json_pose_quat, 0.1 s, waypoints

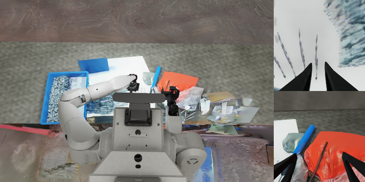R 448 -236 138, 93 2 -38, 2 -100 -1, 89. L 477 39 11, 1 0 -100, 16 99 0, 25. Camera -28 11 1285, 36 0 -93, 3 -100 1
{"right": {"position": [0.448, -0.236, 0.138], "rotation": [0.009, -0.830, -0.004, -0.557], "gripper": 0.089}, "left": {"position": [0.477, 0.039, 0.011], "rotation": [0.006, 0.082, 0.997, -0.001], "gripper": 0.025}}

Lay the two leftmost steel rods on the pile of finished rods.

{"right": {"position": [0.448, -0.236, 0.136]}, "left": {"position": [0.475, 0.040, 0.007], "rotation": [0.005, 0.082, 0.997, -0.002], "gripper": 0.000}}
